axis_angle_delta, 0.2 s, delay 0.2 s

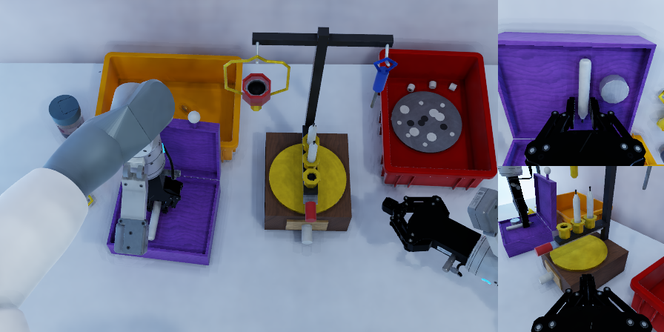R 502 -102 118, 55 81 -18, 83 -56 0, 0. L 523 253 47, -2 0 -100, 10 100 0, 19. Camera 97 94 1056, 44 1 -90, 3 -100 0

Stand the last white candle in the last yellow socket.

right position: 0.0 0.0 0.0; rotation: -0.03 -0.70 -0.71 0.1
left position: 0.1 0.1 0.1; rotation: 0.00 -1.00 0.03 0.7; gripper: 0.0
